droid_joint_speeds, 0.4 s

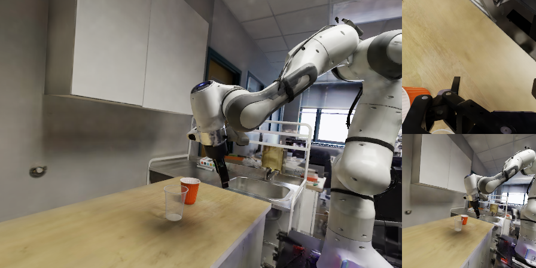R joints 5 -10 26 -135 -22 107 -1, 386 127 201, -3 -50 -86, -66 66 -36, 88. Camera 85 759 389, 54 -84 -5, -83 -55 9

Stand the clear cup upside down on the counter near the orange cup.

[0.21, 0.65, 0.11, 0.52, -0.49, -0.46, -0.10, 0.00]
